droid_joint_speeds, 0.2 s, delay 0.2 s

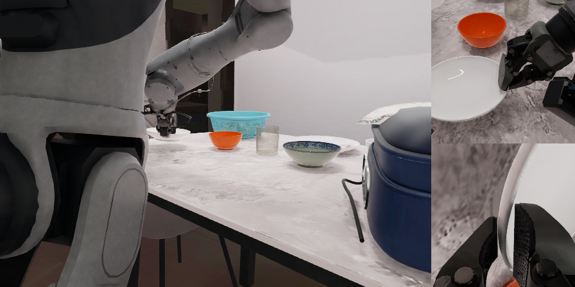R joints -17 -88 -21 -77 -72 1 52, 446 128 56, 62 32 -71, 67 25 70, 9. L joints 53 -22 -24 -76 64 -44 62, 389 271 219, 35 -94 0, -94 -35 0, 101. Camera -469 -392 222, 92 35 -18, 36 -93 0

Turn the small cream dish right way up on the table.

[-0.04, -0.05, -0.06, 0.11, -0.05, 0.00, -0.05, 1.00, 0.00, 0.00, 0.00, 0.00, 0.00, 0.00, 0.00, 0.15]
